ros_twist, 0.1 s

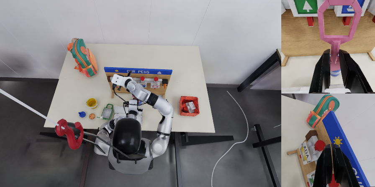R 388 101 317, 65 65 -39, 72 -36 60, 0. L 314 -3 164, 96 -10 -26, -9 -100 2, 12. Camera -107 -45 1069, 46 1 -89, 4 -100 1

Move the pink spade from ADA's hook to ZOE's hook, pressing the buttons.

right_twist: {linear: {x: 0.000, y: 0.000, z: 0.000}, angular: {x: 0.00, y: 0.00, z: 0.00}}
right_gripper: {position: 0.000}
left_twist: {linear: {x: 0.007, y: -0.128, z: -0.007}, angular: {x: 0.06, y: -0.01, z: -0.09}}
left_gripper: {position: 0.000}
